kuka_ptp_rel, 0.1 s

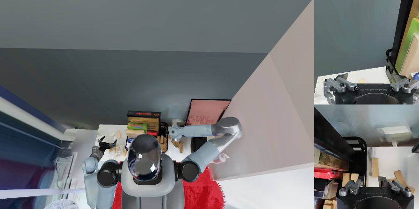R joints -135 -38 76 131 144 4 54, 350 -159 156, 30 8 -95, -4 -99 -9, 32. L joints 108 -79 -73 -136 -17 33 41, 300 334 225, 79 -21 -57, -26 -97 -1, 104. Camera -89 -50 1445, 50 0 -87, -2 -100 -1

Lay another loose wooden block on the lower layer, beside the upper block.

R: PTP_REL {A1 -1.03, A2 1.43, A3 -0.74, A4 -1.78, A5 -1.80, A6 -1.80, A7 -4.28}
R: GRIP(31.1)
